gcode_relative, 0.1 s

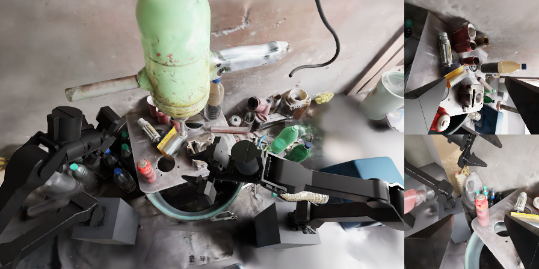R 99 26 255, 19 91 -38, 95 -26 -15, 63. L 211 251 255, 70 -36 -61, 36 -56 75, 76. Camera -126 1 835, 50 -1 -87, 2 -100 2

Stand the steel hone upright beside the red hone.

T1 G91 G1 X-1.5 Y1.2 Z0.7 A0.2 B0.0 C0.1 S63.9
